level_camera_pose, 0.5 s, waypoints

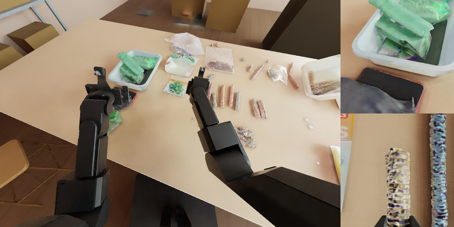R 145 494 424, 13 87 48, 96 1 -27, 17. L -241 365 342, -9 41 91, 99 12 4, 99. Base. Camera 562, 0 86 50, 100 0 0
R536623356513587548596501473017 L440591336491541591599512504099 B500500500

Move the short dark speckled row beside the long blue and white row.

R533627357512587548596501474002
